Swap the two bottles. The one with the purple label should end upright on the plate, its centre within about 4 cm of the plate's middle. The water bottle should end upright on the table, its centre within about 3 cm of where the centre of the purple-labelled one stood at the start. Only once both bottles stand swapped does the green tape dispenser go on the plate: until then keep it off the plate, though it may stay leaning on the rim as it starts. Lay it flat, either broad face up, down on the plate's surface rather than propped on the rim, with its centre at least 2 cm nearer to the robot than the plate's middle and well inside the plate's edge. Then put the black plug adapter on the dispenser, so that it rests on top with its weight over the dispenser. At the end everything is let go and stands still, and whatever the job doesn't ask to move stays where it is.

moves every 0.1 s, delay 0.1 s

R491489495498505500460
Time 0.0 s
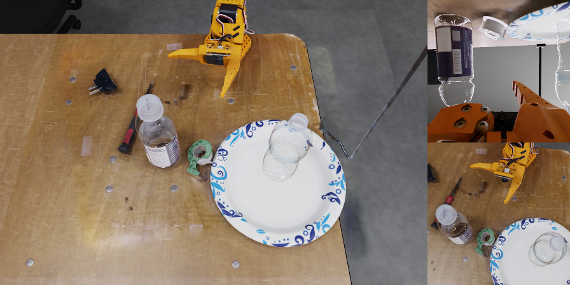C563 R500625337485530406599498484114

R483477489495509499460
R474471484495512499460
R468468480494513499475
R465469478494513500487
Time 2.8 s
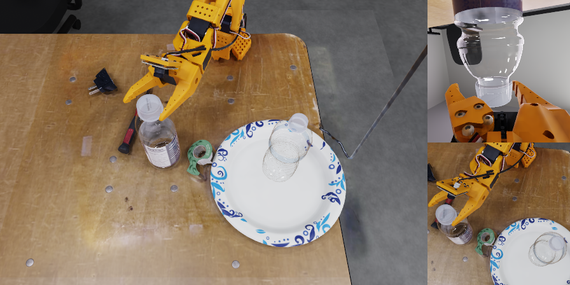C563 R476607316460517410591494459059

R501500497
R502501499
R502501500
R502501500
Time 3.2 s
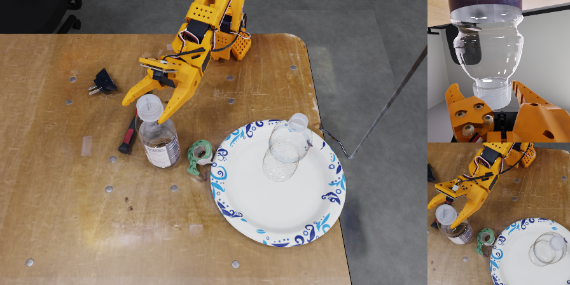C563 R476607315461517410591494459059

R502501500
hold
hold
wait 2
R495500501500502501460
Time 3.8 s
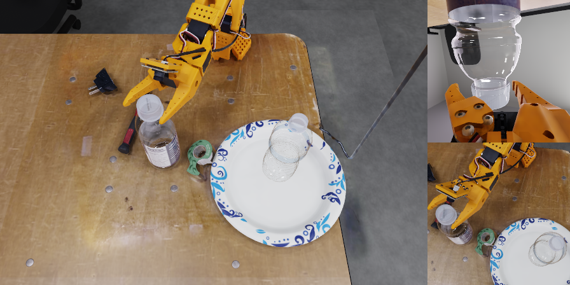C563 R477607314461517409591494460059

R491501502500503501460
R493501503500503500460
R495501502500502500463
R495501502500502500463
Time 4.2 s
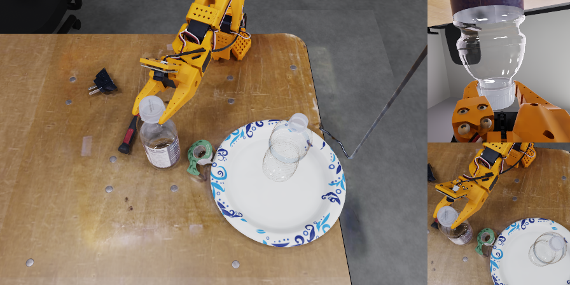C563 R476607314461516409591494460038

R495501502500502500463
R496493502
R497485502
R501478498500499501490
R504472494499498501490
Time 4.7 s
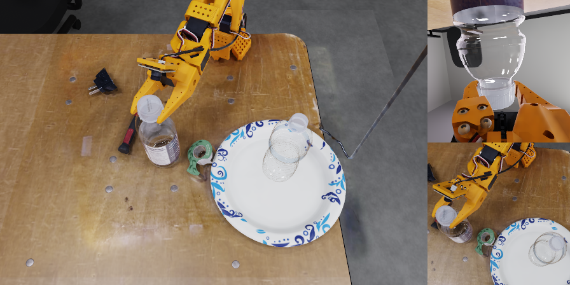C563 R476606314460520410591494459038

R504480496
R502492498
hold
R502498499
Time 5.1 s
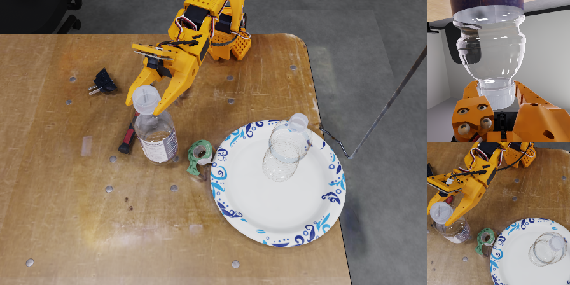C563 R476599314461518410591494459038

R502498499
R501498500
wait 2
R497498488
R494497476500499500490
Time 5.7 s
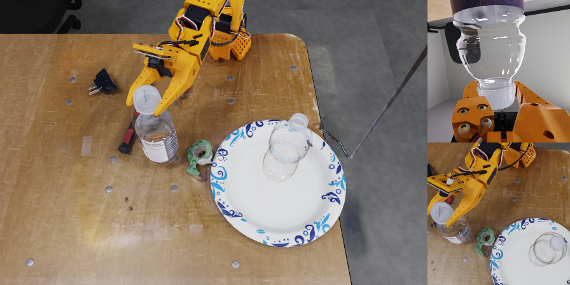C563 R476598313461517409591494460038

R499501469501496500490
R506503466501495500490
R508503471500495500490
R513505475500494500490
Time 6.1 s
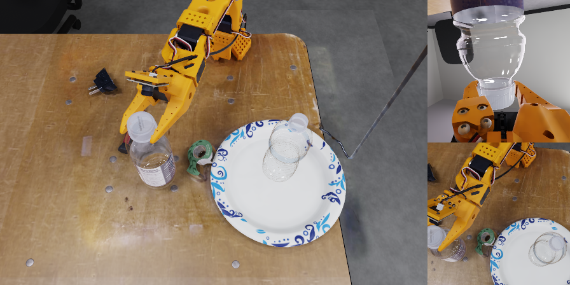C563 R476598300466517407593494465038

R520506476500492500490
R522507479500492500490
R518510488500494500490
R515511495500496500490
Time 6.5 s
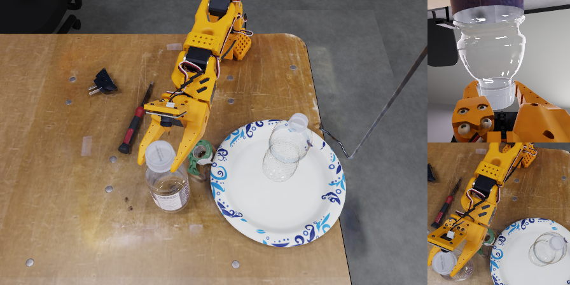C563 R483601291476517405596494474038

R512511497500496500490
R510510498
R508508498500498500490
R505506499
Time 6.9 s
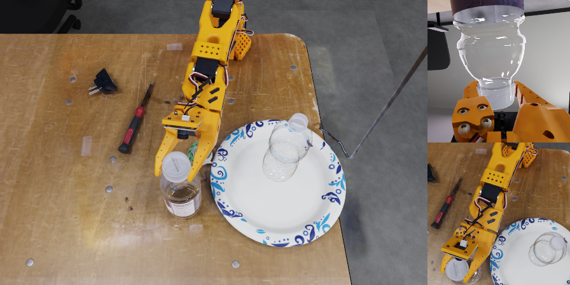C563 R488605289481518404598494479038

R501505500
R500507500
R500509500501500500490
R500509500
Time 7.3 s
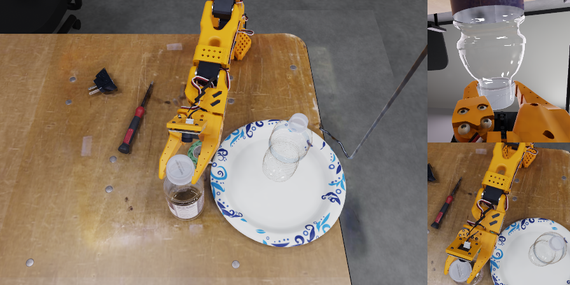C563 R489607289481518403598494480038

R500507500
R500506500
R500505500
R500506500
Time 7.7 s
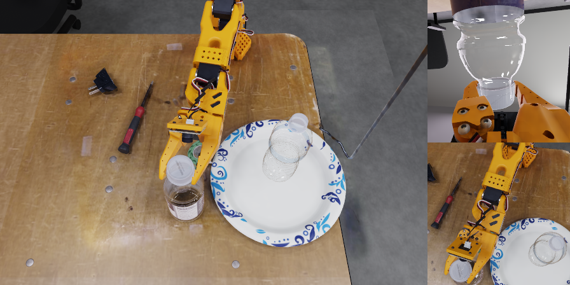C563 R489607289481516403598494480038

R500506500
R500505500
R500505500
R500504500
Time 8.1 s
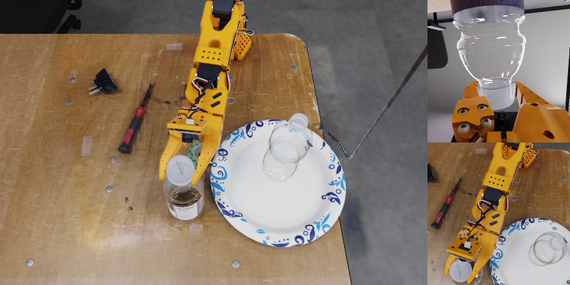C563 R489607289481516403598494480038

R500504500
R500504500
R500503500
R500502500
R500502500
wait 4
R503495500500499500521
R505490500499499500521
R506488514499499500518
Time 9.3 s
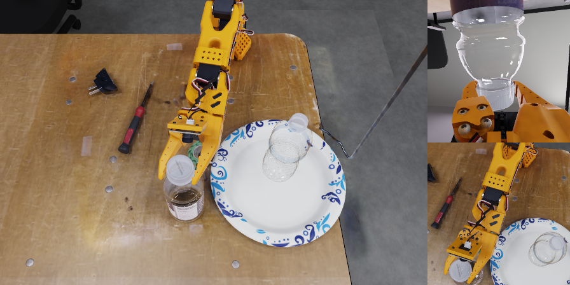C563 R490608289482518403598494481046

R505484529497500501505
R512479532495498501500
R519478529494495501500
R517481521494495501500
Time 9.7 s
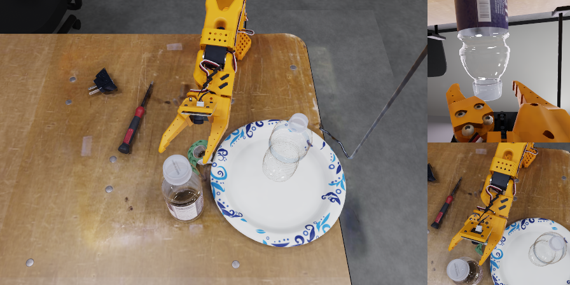C563 R494609299485523404598494483058

R521484515495494500500
R530486513496490500500
R528486511496490501500
R525487514495491500500
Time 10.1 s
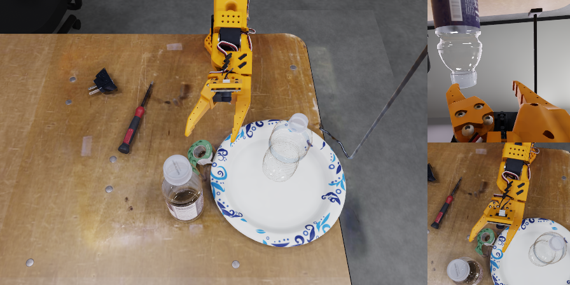C563 R504606305496521402600494494058

R528489519496490499500
R525489516495491500500
R523489517495491500500
R523490519496490499500
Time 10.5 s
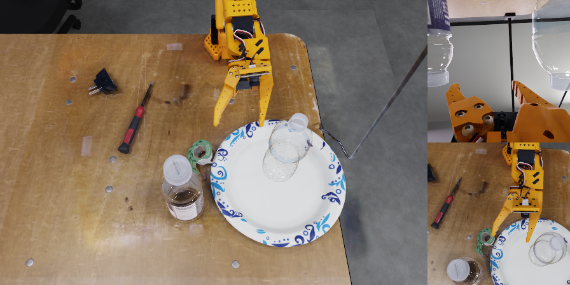C563 R515606311509521403599494508058

R521488517495491499500
R513490511496494499500
R511492506496495499500
R512493503496495499500
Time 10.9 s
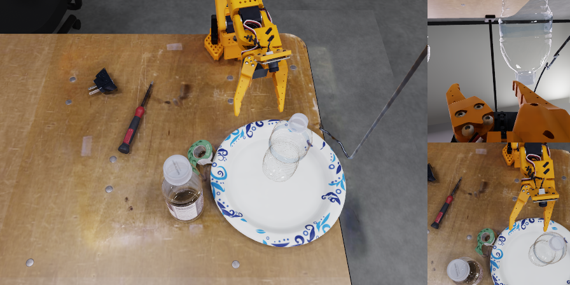C563 R523606316520521404598494519058

R512492502496495499500
R510491502496496499500
R508492502496497499500
R507492501496497499500
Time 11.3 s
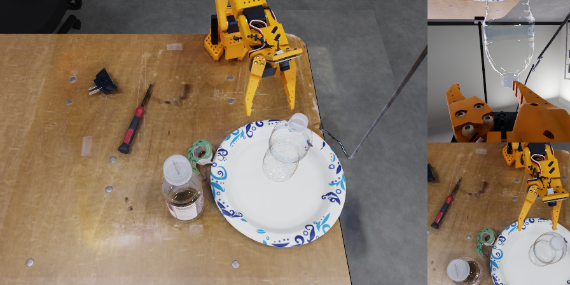C563 R527607317526521406596494525058

R507493501497497499500
R507493501496497499500
R506492500496498499500
R503492500497499499500
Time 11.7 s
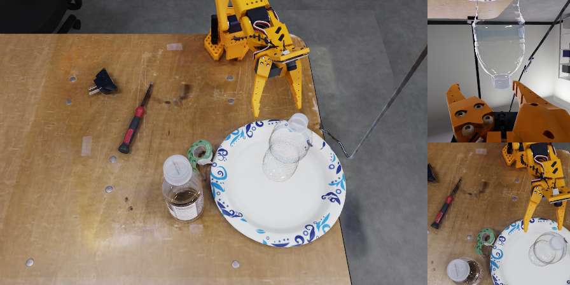C563 R530607318530521407595494529058

R501491500496500498500
R500490500496500498500
R500490500496500499500
R500491500496500499500
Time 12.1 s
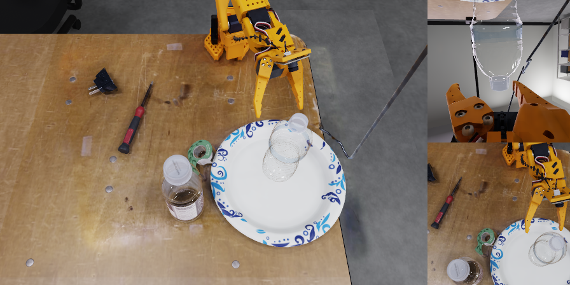C563 R531608318530521407595494530058

R500490500496500499500
R500492500497500499500
R500495500
R500496500
R500497500
hold
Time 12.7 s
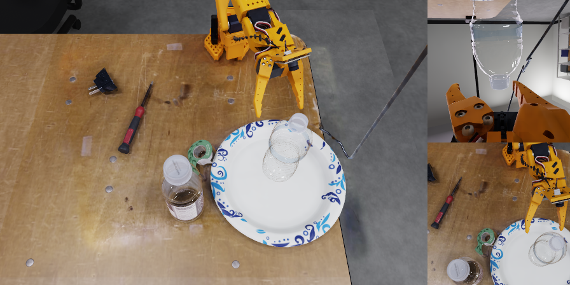C563 R531607317530520407595494530058

hold
hold
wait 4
R503501493
R505501487
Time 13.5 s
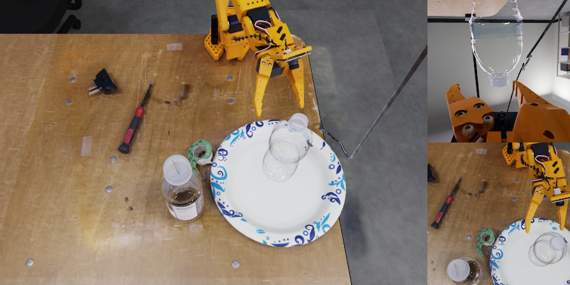C563 R531606317531518407595494530058

R505504486500500500500
R503503492
R502504493
R503503493
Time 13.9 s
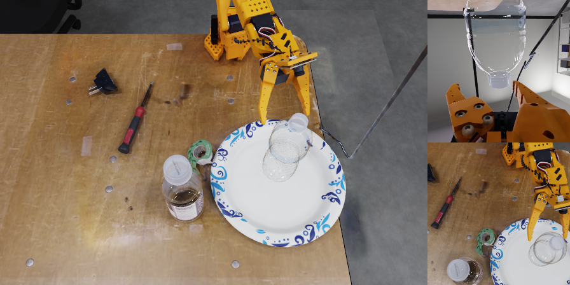C563 R532605313531516406595494530058

R503504492
R503503492
R503504493
R502503493
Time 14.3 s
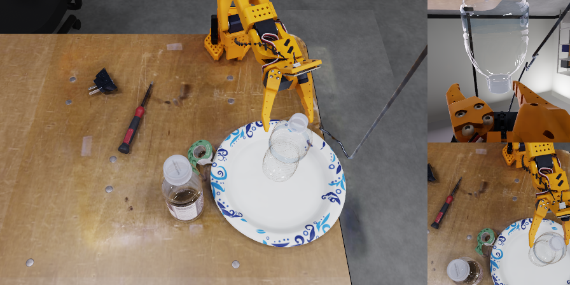C563 R533605310531516406595494530058

R502503495
R501504498
R500503499
R501503499
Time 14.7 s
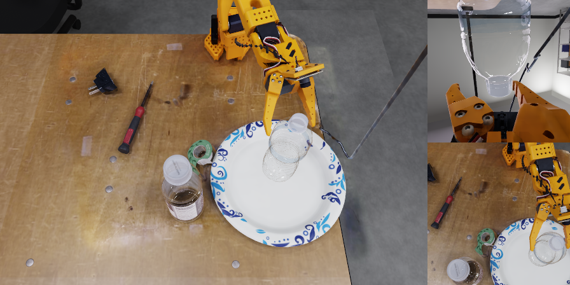C563 R534605309531516406595494530058

R500504499
R500503499
hold
hold
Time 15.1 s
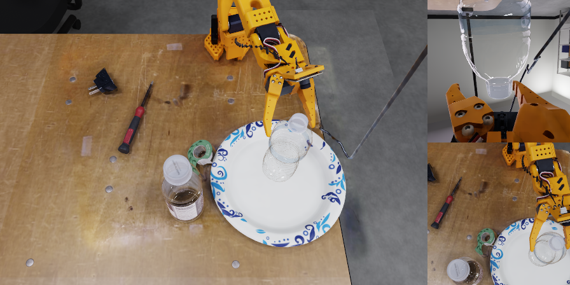C563 R534606308531517406595494530058

hold
hold
hold
R496500498500502500460
R492500496500503500460
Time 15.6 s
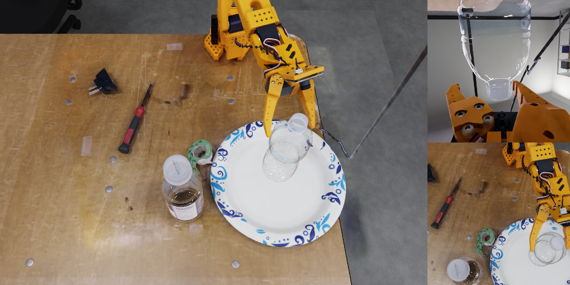C563 R534606308531517406595494530052

R493501497500503500460
R495500498500502500473
R496501499500502500477
R496500499500502500477
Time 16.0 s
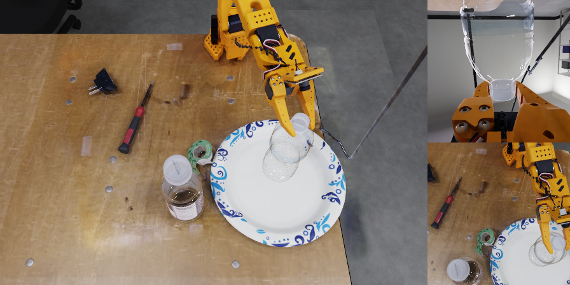C563 R533606308530517406595494530024

R495493500500502500477
R495486500
R494476501
R492468501498503500490
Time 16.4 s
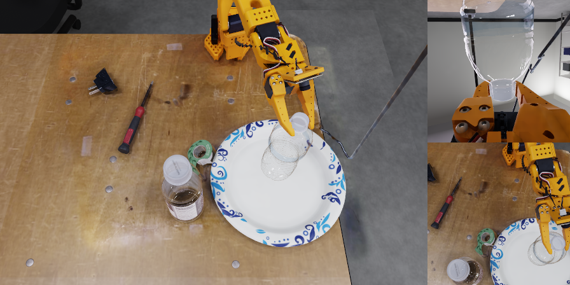C563 R533604308529519406596494529024

R493478501497502499490
R496491501
R497498500
R498498500
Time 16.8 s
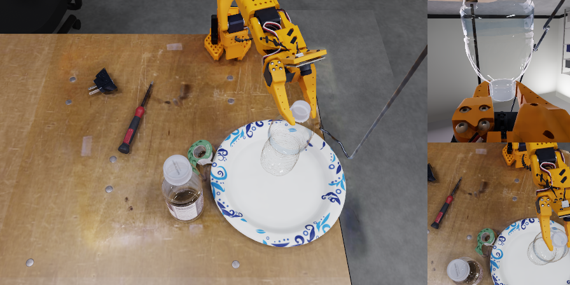C563 R531598308528517405596494527024

R498499501
R498499501
R498498500
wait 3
R486499499501505501490
R472498499501509501490
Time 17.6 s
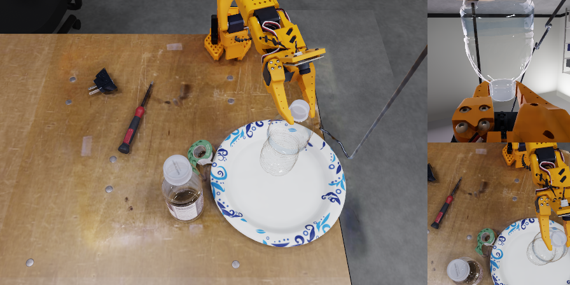C563 R530597308526517405596494526024

R465497499500512500490
R465497500500513500490
R467498500501512500490
R466496501500512500490
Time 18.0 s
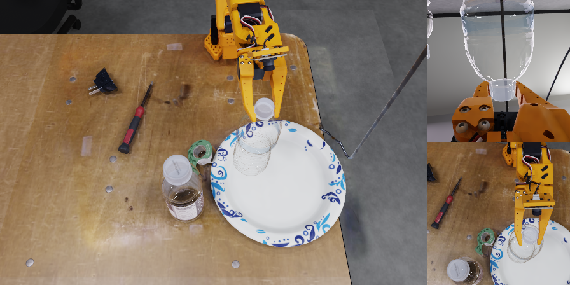C563 R516595307510516402599494509024

R465494503500513500490
R466494503500512500490
R467493503499512500490
R465495504500513500490
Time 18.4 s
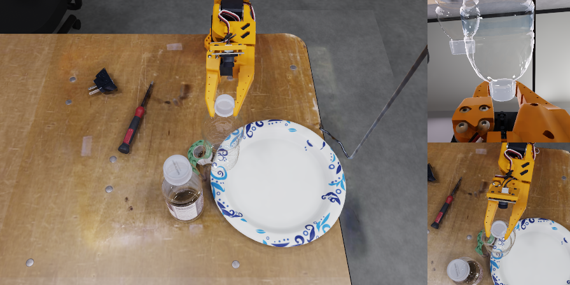C563 R502594309492517402599494491024

R467496504500512500490
R467498506500512500490
R465499508501513500490
R467500508501512499490
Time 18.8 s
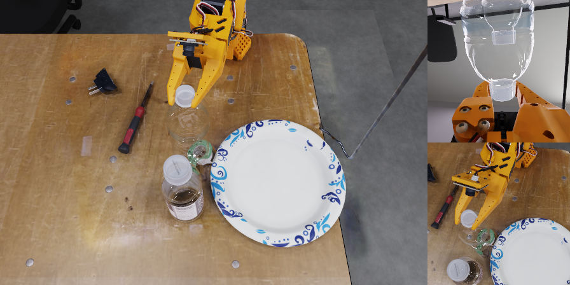C563 R487592312474516405596494473024

R469507507500511500490
R470516506501511500490
R472519506501510499490
R485513503501505499490
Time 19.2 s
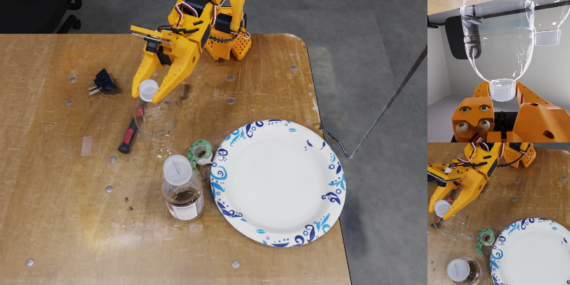C563 R475594315459515410590494458024

R492515501501503500490
R493518500
R492520500502502499490
R494516500501502499490
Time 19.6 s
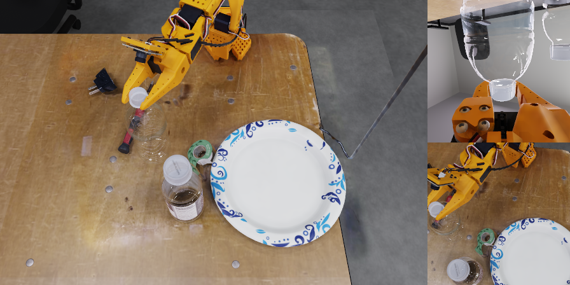C563 R471600316454515412588494453024

R496513500
R496511500
R497510500501501499490
R498511500
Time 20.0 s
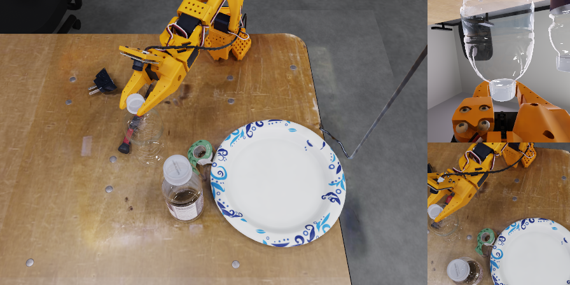C563 R469604316453515413587494451024

R499510500
R500511499
R500508499
R500506500
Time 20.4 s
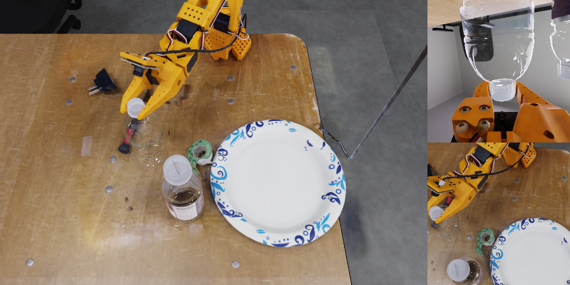C563 R469606316452515413587494451024

R500503500
R500503499
R500503500
R500502500
R500503499
R500502500
hold
R500502499
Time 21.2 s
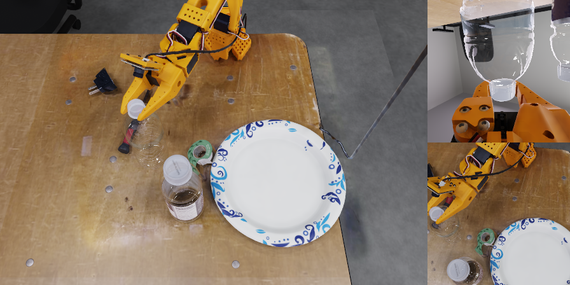C563 R469607316452515413587494451024

R504498498501498500535
R507494496500497500535
R512492509499498500529
R516490522499498501510
R525482515498494501500
